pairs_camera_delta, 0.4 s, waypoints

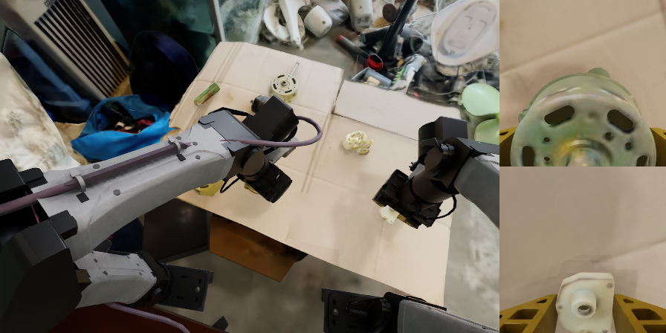R 312 91 562, 6 40 91, 75 59 -31, 36. L 27 18 576, 21 21 95, 73 62 -30, 79. Camera 601, -6 -37 -93

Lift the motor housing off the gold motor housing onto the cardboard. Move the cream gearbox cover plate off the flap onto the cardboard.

R: position x=-4 y=+4 z=+7 rotation rx=+1.2 ry=-0.4 rz=-2.3 grip=-10 | L: position x=-2 y=+19 z=+23 rotation rx=-0.5 ry=-0.4 rz=+1.0 grip=-10
